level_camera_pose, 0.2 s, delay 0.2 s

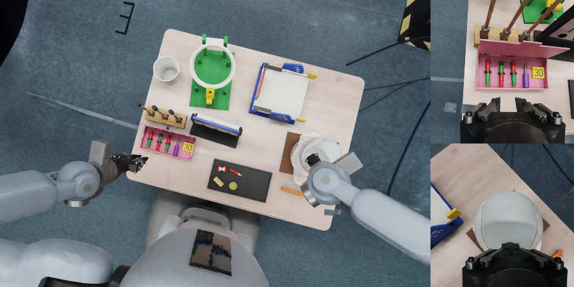R 322 966 -19, 21 97 14, 56 0 -83, 0. L -244 1011 -1, 31 93 19, 93 -26 -25, 26. Camera 1138, 0 100 5, 100 0 0
R580742245521597514556500417000 L439753250531593519593474475026

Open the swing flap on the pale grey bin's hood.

R582745246521597515556500417000
